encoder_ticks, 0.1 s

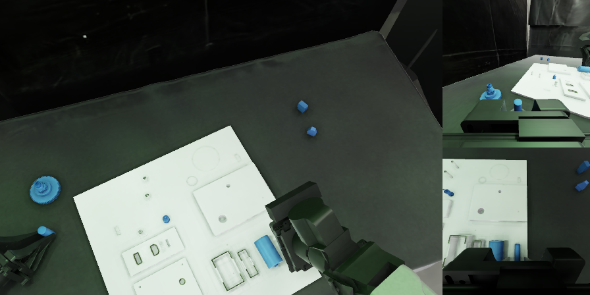R joints 18 70 34 -23 4 6, 242 -177 26, 51 10 -85, 19 -98 -1, 32. L joints 28 123 55 30 80 37, 423 287 17, 57 -81 -10, -82 -58 0, 14. Camera 166 9 772, 40 -15 -90, -32 -95 1
2253,2843,2434,1792,2089,2120,32,2363,3447,2676,2391,2963,2472,14

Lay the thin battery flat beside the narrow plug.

2247,2880,2461,1784,2089,2121,32,2363,3447,2676,2391,2963,2472,10
